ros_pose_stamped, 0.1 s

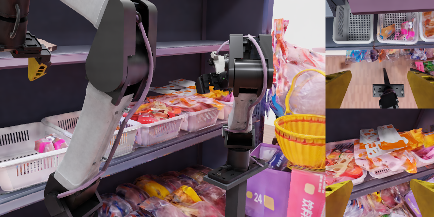R 237 -413 201, 87 -26 -42, -28 -96 2, 94. L 190 292 319, 49 1 -87, -2 -100 -2, 94. Camera -482 489 412, 71 -66 -25, -68 -73 0
right_pose: {position: {x: 0.2372, y: -0.4126, z: 0.2015}, orientation: {x: 0.836, y: -0.112, z: 0.531, w: 0.084}}
right_gripper: {position: 0.0944}
left_pose: {position: {x: 0.1901, y: 0.2924, z: 0.3187}, orientation: {x: -0.968, y: 0.010, z: -0.252, w: 0.008}}
left_gripper: {position: 0.0944}

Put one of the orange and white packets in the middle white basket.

right_pose: {position: {x: 0.2641, y: -0.4647, z: 0.2065}, orientation: {x: 0.794, y: -0.021, z: 0.600, w: 0.099}}
